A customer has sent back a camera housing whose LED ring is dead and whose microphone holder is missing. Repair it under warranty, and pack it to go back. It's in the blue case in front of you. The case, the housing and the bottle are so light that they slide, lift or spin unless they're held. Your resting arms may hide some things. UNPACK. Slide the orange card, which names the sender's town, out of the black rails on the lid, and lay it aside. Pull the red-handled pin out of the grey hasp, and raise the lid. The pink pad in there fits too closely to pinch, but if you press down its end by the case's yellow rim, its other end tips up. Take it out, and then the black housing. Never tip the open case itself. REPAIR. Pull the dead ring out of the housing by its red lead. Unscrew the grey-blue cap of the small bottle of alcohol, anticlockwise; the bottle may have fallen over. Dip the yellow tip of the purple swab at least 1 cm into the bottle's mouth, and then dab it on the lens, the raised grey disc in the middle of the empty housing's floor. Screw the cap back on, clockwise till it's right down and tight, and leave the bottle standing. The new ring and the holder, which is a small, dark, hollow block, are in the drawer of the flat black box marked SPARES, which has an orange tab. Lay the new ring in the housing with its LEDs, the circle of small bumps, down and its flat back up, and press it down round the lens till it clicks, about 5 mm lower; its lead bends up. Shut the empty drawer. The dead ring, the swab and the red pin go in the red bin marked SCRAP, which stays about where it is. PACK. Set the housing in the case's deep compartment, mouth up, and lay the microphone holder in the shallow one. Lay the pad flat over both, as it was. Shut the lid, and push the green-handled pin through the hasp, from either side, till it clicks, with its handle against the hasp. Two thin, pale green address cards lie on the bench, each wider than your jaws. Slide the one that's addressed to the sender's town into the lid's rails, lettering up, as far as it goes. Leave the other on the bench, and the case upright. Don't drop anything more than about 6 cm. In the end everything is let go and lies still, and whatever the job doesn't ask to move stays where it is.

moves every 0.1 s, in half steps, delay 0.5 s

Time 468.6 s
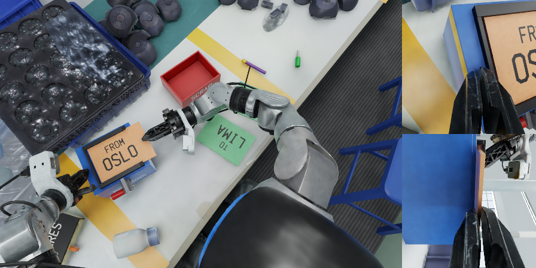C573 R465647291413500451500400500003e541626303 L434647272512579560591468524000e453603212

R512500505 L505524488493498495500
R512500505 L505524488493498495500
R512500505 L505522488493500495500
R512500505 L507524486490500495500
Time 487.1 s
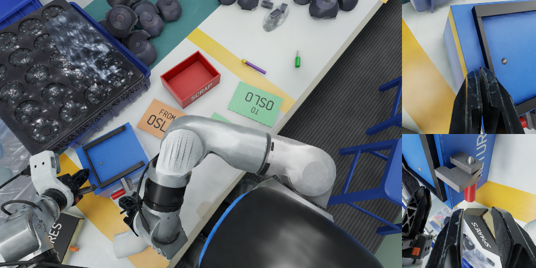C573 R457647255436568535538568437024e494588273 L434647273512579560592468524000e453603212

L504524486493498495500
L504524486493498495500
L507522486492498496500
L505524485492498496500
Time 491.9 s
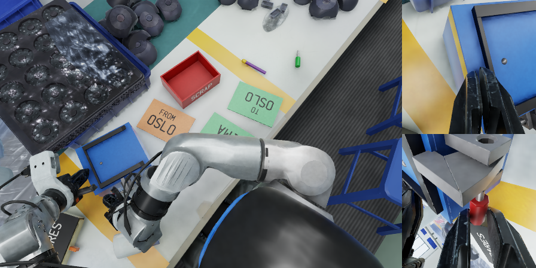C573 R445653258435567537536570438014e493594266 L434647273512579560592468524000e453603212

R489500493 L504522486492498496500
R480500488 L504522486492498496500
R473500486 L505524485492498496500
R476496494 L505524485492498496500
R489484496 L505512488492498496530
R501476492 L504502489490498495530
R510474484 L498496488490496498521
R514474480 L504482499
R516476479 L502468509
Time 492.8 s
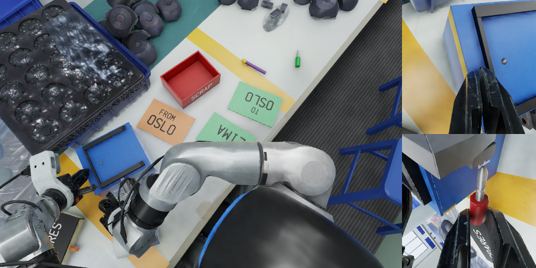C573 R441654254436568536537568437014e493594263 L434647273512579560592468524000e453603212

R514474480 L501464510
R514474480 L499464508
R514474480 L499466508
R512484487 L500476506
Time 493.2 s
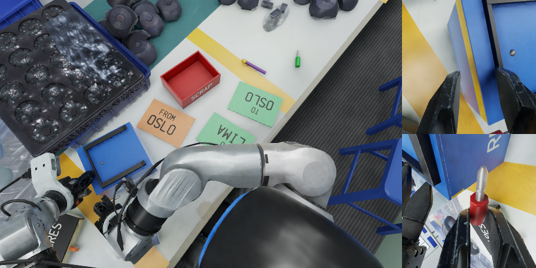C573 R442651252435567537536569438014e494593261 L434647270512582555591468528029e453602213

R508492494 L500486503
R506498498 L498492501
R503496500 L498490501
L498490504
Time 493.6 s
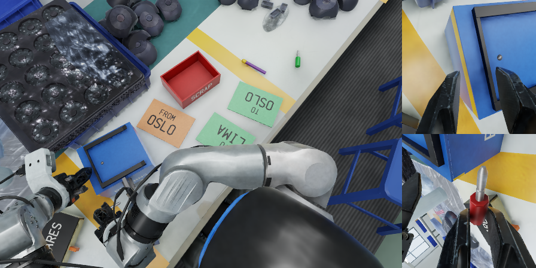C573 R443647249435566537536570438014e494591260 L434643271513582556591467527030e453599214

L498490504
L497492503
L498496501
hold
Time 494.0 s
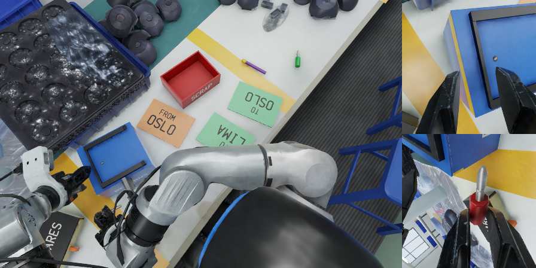C573 R445646248435567537536569438014e494590259 L434641272513582556590467527030e453598215

hold
hold
R506496508498502494490e499494508
R525486526493510485490e500482531
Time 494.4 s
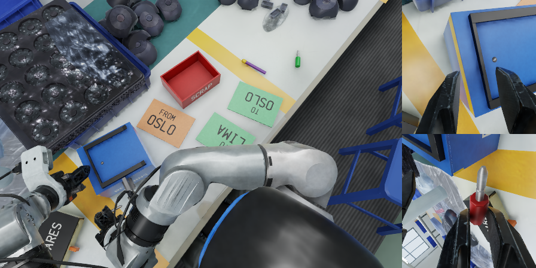C573 R445645248436567537536569438014e494589259 L434641272513582556591467527030e453598215

R549472542486516475490e504470560
R572456544483514467490e512462579
R579446535480504467490e519460584
R575448523481496472490e524466574
R556462507484492482490e521478550
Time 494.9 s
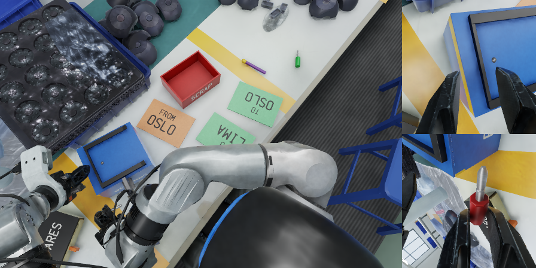C573 R445644250438569538536568436014e494587263 L434640272513582556591467527030e453598215

R532484494491492489490e510492521
R514498488496494495490
R505502490
R504504492
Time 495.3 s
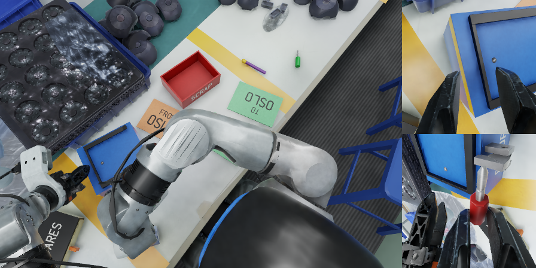C573 R456633261453581536540555427014e496581275 L434640272513582556591467527030e453598215

R504504492
R502502493
R502502496
hold
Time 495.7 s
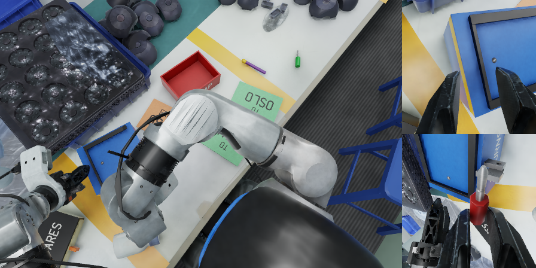C573 R460631261455583532543552427014e498579279 L434640272513582556591467527030e453598215

hold
hold
hold
R500502497494502500490e500502503
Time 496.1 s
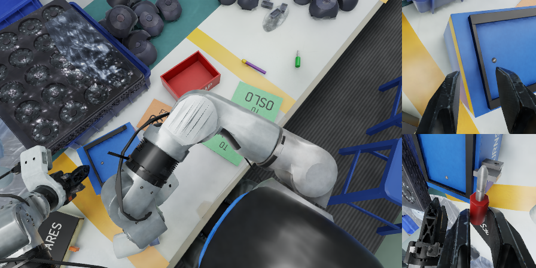C573 R460631260455584532544552427014e498579279 L434640272513582556591467527030e453598215

R499504496486510499490e502508512
R496508495470520499490e504518526
R493508498454534502490e508528540
R487506500442544502490e516536552
R483504504432554503490e522544557
R476500515426566505490e531552561
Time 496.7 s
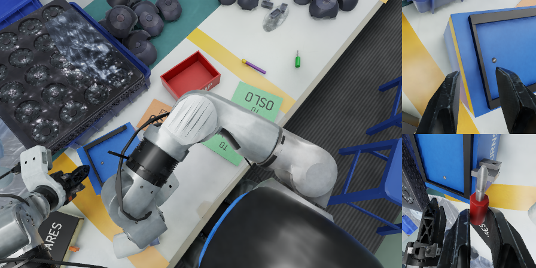C573 R460632260456585530544550425014e498580280 L434640272513582556591467527030e453598215

R471498537421578506490e542558564
R470496560421586509490e553562562
R470496586424594509490e563562559
R478500613430600510490e572560551
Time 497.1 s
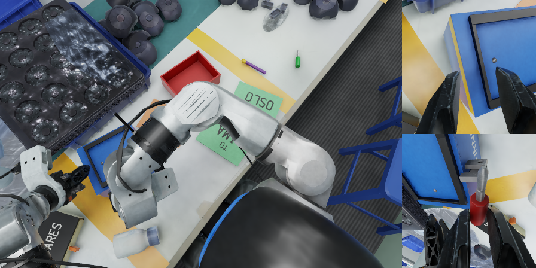C573 R459635261463592511522520405014e501588289 L434640272513582556591467527030e453598215

R493506637438604511490e582554544
R513512657448608510490e589546537
R535514667457606511490e591538527
R556514671467602510490e591528520
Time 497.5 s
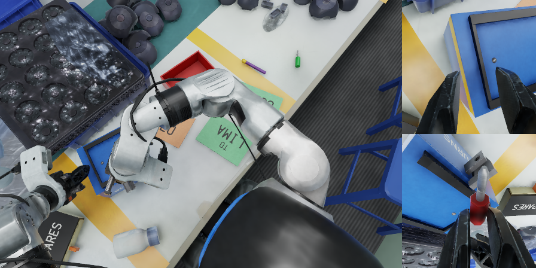C573 R456638270462592491476480405014e509598299 L434640272513582556591467527030e453598215

R573514666477596509490e587518513
R585510656485590507490e579508506
R591504638491580505490e569502501
R588496619497568505490e560496499
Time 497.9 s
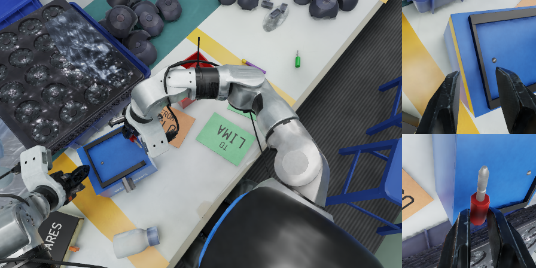C573 R460645301452587489422452461014e527609308 L434640272513582556591467527030e453598215

R579492596501556504490e548494498
R562488570503540503490e536492499
R536486543504524505490e521494497
R512486521504512505490e510496499
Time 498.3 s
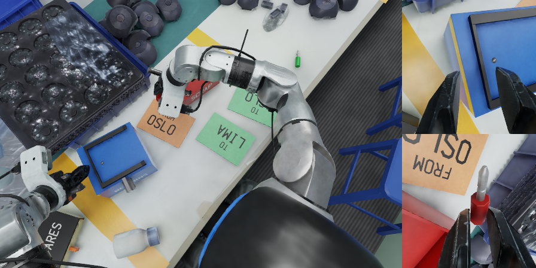C573 R477651329452587508414451515014e542612310 L434640272513582556591467527030e453598215

R501488510503504503490
R495488504
R497490503
R498490501
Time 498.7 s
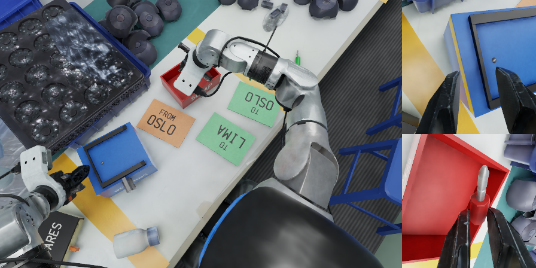C573 R489651342456587521422451538014e549612309 L434640272513582556591467527030e453598215

R497490500
R497492500
R498494501
hold
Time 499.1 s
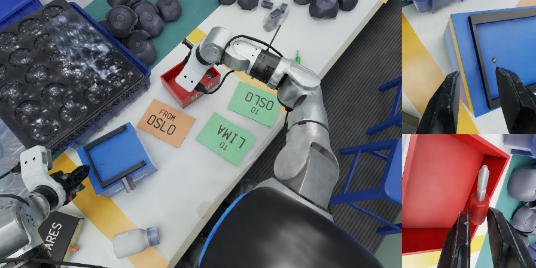C573 R490651344456587523423451540014e550612309 L434640272513582556591467527030e453598215

hold
hold
hold
hold
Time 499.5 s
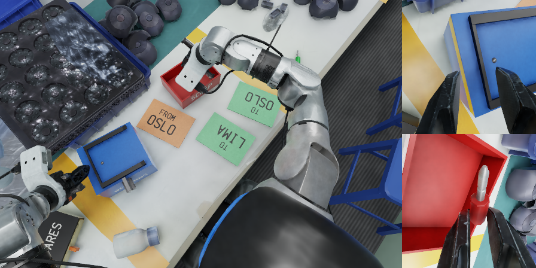C573 R490650344456587523423450539014e550612309 L434640272513582556591467527030e453598215

R500512500
R498524501
R498536501
R503544500
R503536500
R503534500
R503536500
R504542499
R504542499
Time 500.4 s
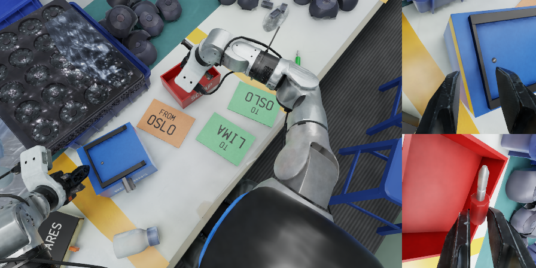C573 R489653344454586523424449540014e549613309 L434640272513582556591467527030e453598215

R504532499
R503522497
R503516497
R502512496500498497517
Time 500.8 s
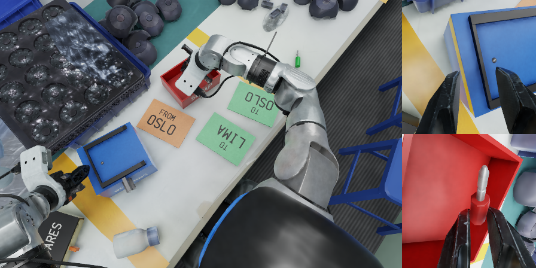C573 R489658344454586523424449540014e549614308 L434640272513582556591467527030e453598215

R502510496500498497517
R502510496499498498513
R502508496
R502506496
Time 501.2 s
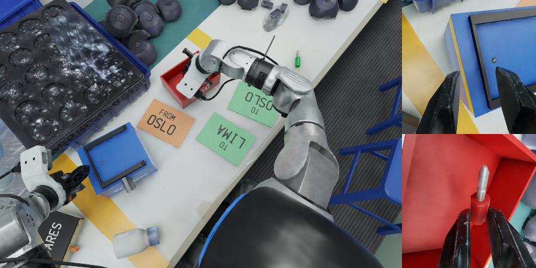C573 R489662344454586523424449540014e548616308 L434640272513582556591467527030e453598215

R500504497
hold
R500490500
R500476500
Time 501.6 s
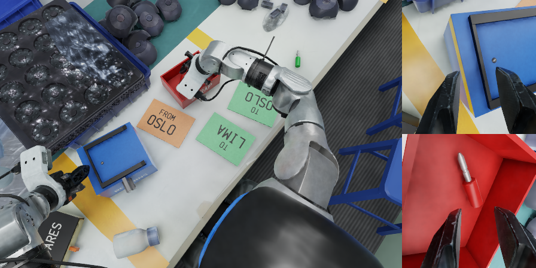C573 R489662344455586523424449540029e548616308 L434640272513582556591467527030e453598215

R500466500
R498460501
R497460500
R496470501
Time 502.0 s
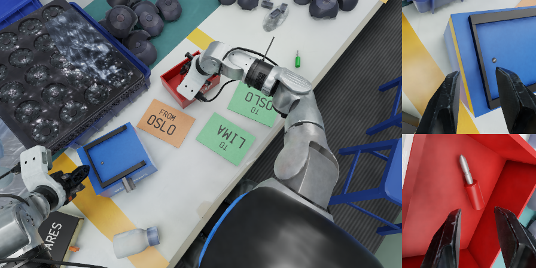C573 R489663344455586522423450540029e548616308 L434640272513582556591467527030e453598215

R496470501
R498466501
R498460501
R497466503
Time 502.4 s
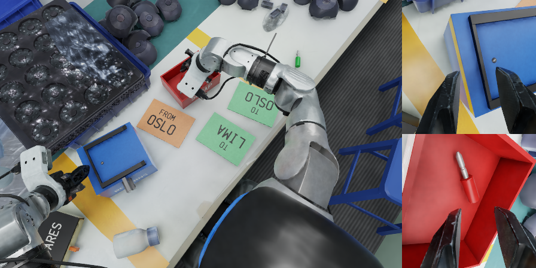C573 R490658344456587523422451539029e549614309 L434640272513582556591467527030e453598215

R497478503
R498488501
R498490501
R498492501
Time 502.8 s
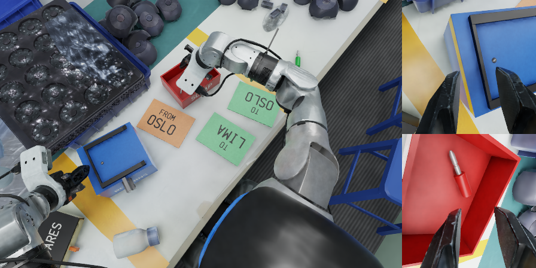C573 R490654344456587523422450539029e549613309 L434640272513582556591467527030e453598215

R500492503
R500492503
R498494501
R498496501
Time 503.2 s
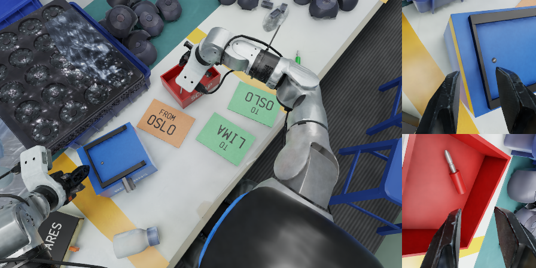C573 R489651344456587523422450539029e550612309 L434640272513582556591467527030e453598215

hold
hold
hold
L498498501501502502500e500500500
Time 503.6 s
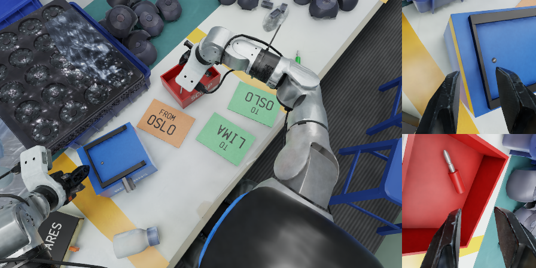C573 R489651344455587523423450539029e550612309 L434640272513582556591467527030e453598215

L491498502502504509500e500500497
L481494506503508519500e499498496
L475490508505514530500e500498494
L471486512504522539500e499498493
L467480517505528549500e499498490
L467476520504534557500e499498490
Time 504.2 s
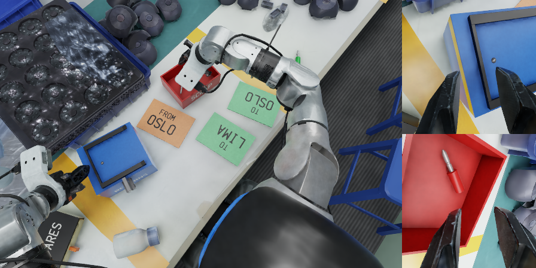C573 R489651344455586523423450539029e550611309 L434640272513581557591468527030e453598215

L475466526506544563500e498496486
L486460530506552569500e500496484
L502458533503560571500e500496484
L520458536500568574500e500496484
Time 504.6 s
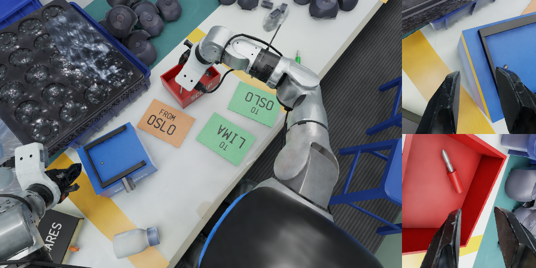C573 R489651344455586523423450539029e550611309 L429638274503581559597484518030e453597213

L537464534498576575500e500496484
L553470528494582576500e500494482
L571482519487586574500e500494482
L584496510481588574500e501496483
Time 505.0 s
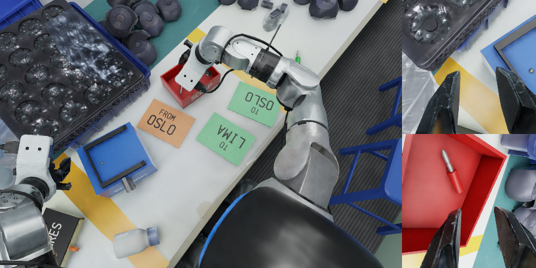C573 R489651344455586523423450539029e550611309 L425633277489577562598520492030e453597211

L590510497477590572500e501496483
L588524483474588572500e501496483
L583534468472586569500e503496482
L577542458469584566500e501496483
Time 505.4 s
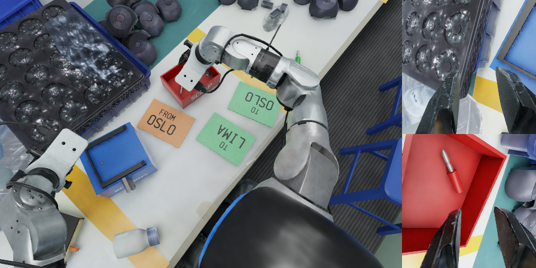C573 R489651344455586523423450539029e550611309 L431627282486573567567557452030e453596208

L566546451467580563500e501496486
L553548445465572561500e502498487
L539548441467566557500e502498487
L527542443472558553500e502500487
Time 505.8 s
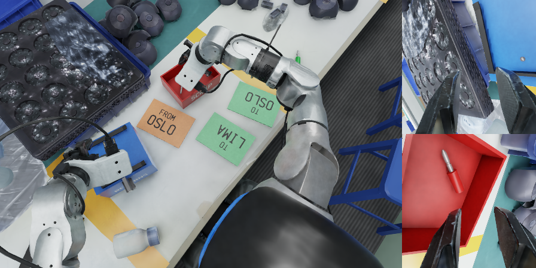C573 R489651344455586523423450539029e550611309 L447629280490577562497563422030e453595205

L518538448472552547500e501500489
L511530454477544541500e502500493
L506526461480534532500e502500493
L501520470485524526500e500500494
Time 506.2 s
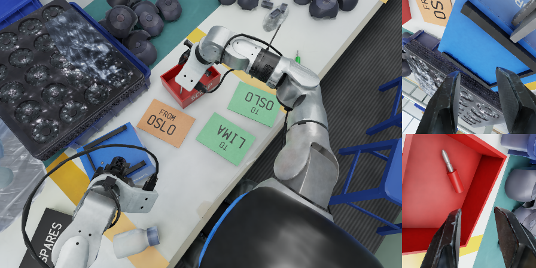C573 R489651344455586523423450539029e550611309 L456635273487584553447540425030e454594202

L503514482489516515500e500502500
L502510490495508507500e500502500
L502506496
L503506497
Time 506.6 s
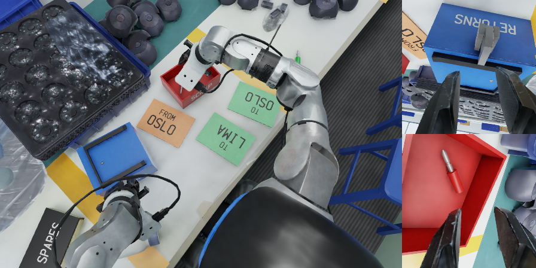C573 R489651344455586523423450539029e550611309 L459640264478586545420511442030e454593200

L502506499
L503506497
L502504499
L502504499
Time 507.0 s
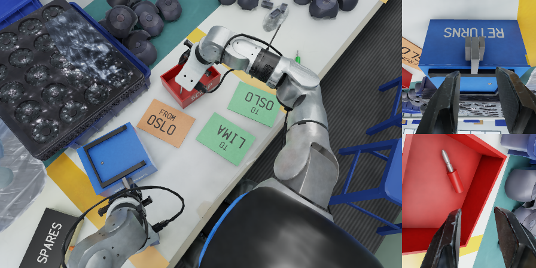C573 R489651344455586523423450539029e550611309 L459642261474586543414500449030e454593199

L502504499
hold
hold
hold
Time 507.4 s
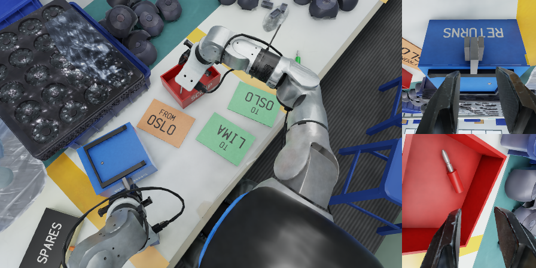C573 R489651344455586523423450539029e550611309 L459642261474586543414500449030e454593199

hold
L498508510498500501505
L497516518498502501505
L491524521
L486526517
L488524513
L491514511
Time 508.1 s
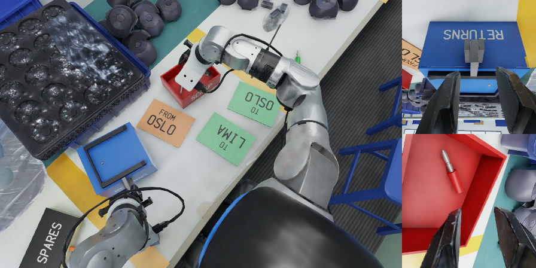C573 R489651344455586523423450539029e550611309 L459643261475587543414500449031e454593200

L492506506
L498500504500500500466
L500500503500500500466
L500500503500500500481
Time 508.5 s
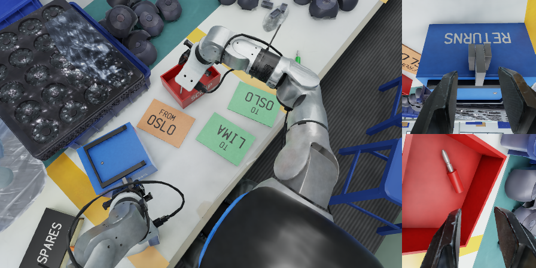C573 R489651344455586523423450539029e550611309 L459647264475587543413499450034e454596203

L500498503500500500494
L501500502500500500493
L501500502500500500493
L501488502492500496493
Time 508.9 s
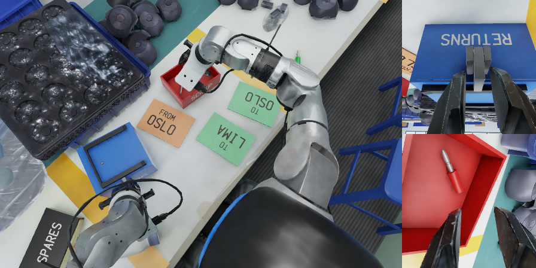C573 R489651344455586523423450539029e550611309 L458648265474587543413499450008e453597204

L498476501484500490493
L499470498478500487493
L496468498477498485493
L497466500477498485493
L496466501476496484493
L496466501476496484493
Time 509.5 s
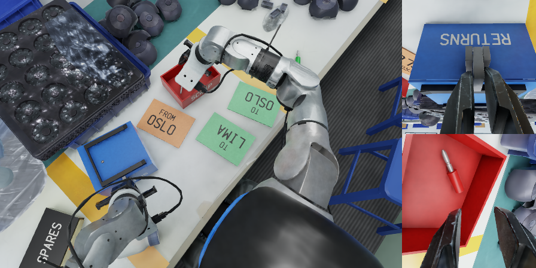C573 R489651344455586523423450539029e550611309 L458648265476588541413499450008e453596205

L494468502476498484493
L494470502477498485493
L494480500485498489493
L496488495493496495493
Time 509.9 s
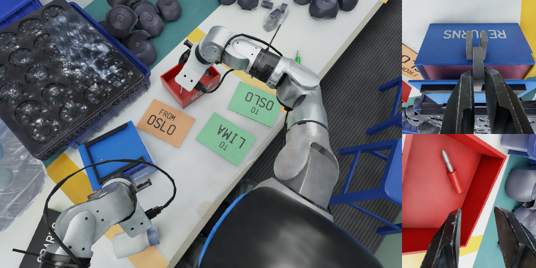C573 R489651344455586523423450539029e550611309 L457641266484595526413499451008e454589213

L498496494497498497518
L499498496499498498518
L499496498500500500513
hold
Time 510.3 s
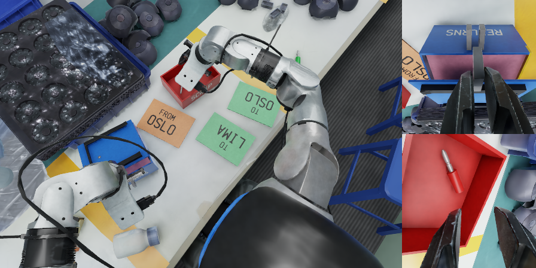C573 R489651344455586523423450539029e550611309 L457637268490598515413499451008e456585219

hold
hold
hold
L497486500
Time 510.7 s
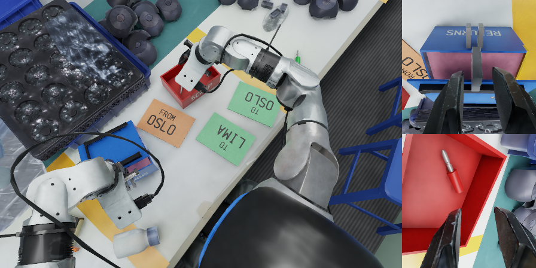C573 R489651344455586523423450539029e550611309 L456636267492599513413500450024e456585220

L500474500
L500468500
L500468497
L499470498
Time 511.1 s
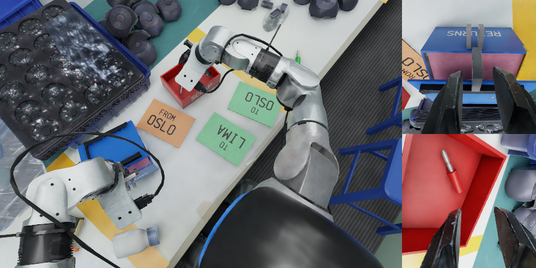C573 R489651344455586523423450539029e550611309 L457636267492599513413500450024e457584220

L502482499
L500492500
hold
hold
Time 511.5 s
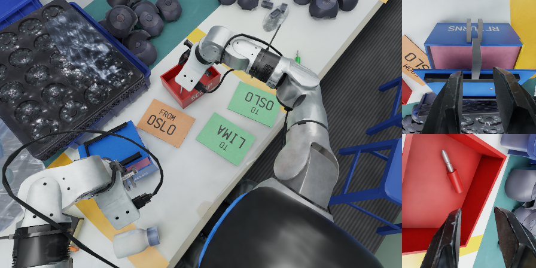C573 R489651344455586523423450539029e550611309 L456631267491599514413499450024e457582220

hold
hold
hold
hold
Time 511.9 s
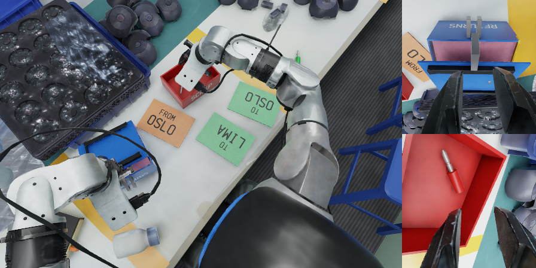C573 R489651344455586523423450539029e550611309 L456628267492599514413500450024e458580220

hold
R496500495501498502500e502502499
R486502483499490508500e503506497
R469504463497478518500e505510496
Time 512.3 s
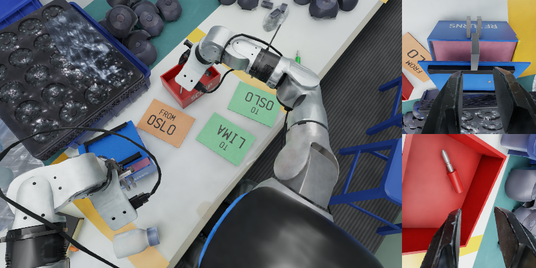C573 R489651344455586523423450539029e550612309 L456628267492599513413500450024e458580221

R454504439492464528500e508516494
R443498415488454539500e508520491
R442486395485450547500e512524490
R446470381480448557500e515526487
R454450369476448565500e515526484
R468432367470450570500e517526483
